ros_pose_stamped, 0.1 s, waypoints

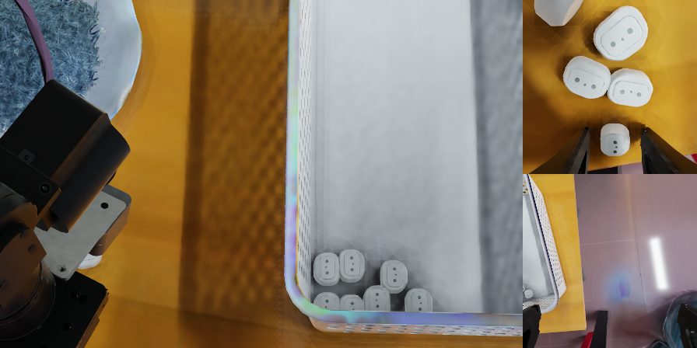R 273 -270 300, 45 1 -89, 2 -100 0, 90. L 134 188 16, -2 1 -100, -18 -98 0, 34. Camera 25 -6 770, 33 10 -94, 29 -96 0
right_pose: {position: {x: 0.2726, y: -0.2700, z: 0.3000}, orientation: {x: -0.973, y: -0.011, z: -0.230, w: 0.002}}
right_gripper: {position: 0.0896}
left_pose: {position: {x: 0.1336, y: 0.1879, z: 0.0163}, orientation: {x: -0.996, y: 0.090, z: 0.010, w: 0.002}}
left_gripper: {position: 0.0335}

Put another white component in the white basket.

right_pose: {position: {x: 0.2726, y: -0.2700, z: 0.3001}, orientation: {x: -0.973, y: -0.011, z: -0.230, w: 0.002}}
left_pose: {position: {x: 0.1324, y: 0.1878, z: 0.0142}, orientation: {x: -0.996, y: 0.087, z: 0.009, w: 0.001}}
left_gripper: {position: 0.0345}
